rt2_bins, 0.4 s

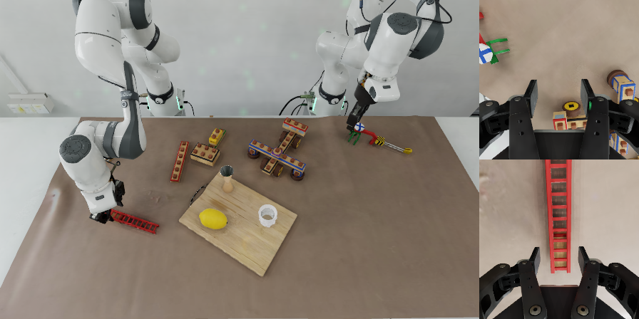R 637 -451 53, -1 -9 -100, 95 -32 2, 53. L 400 342 220, 0 0 -100, 77 -64 0, 49. Camera 1043 -50 897, -59 1 -81, 1 100 1

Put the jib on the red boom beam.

0 128 128 128 128 128 128 99 128 128 128 128 128 128 110
